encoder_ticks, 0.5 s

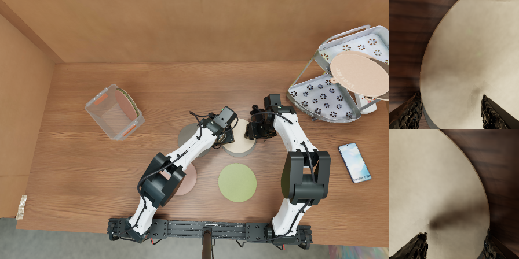R joints 1 123 86 -56 -17 -8, 386 -197 21, -4 28 -96, 14 -95 -29, 46. L joints -38 132 98 -43 10 -51, 367 -77 21, 6 -29 -96, 17 -94 29, 49. Camera 152 -10 945, 27 7 -96, 3 -100 -6
2058,3449,3023,1409,1858,1961,46,1615,3547,3168,1553,2165,1472,49

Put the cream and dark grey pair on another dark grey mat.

2090,3419,3057,1357,1792,1978,46,1611,3489,3183,1517,2211,1491,48
